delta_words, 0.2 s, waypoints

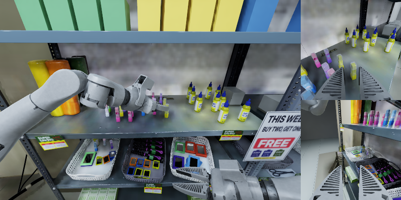R 108 470 276, -87 36 35, 37 0 93, 50. L 63 295 514, 62 50 61, 69 2 -72, 43. Base. Camera 749, 0 45 89, 100 0 0

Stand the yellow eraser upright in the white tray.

R right 0 tipaway 0 open 1 L right 17 down 15 away 10 tipaway 0 open 1
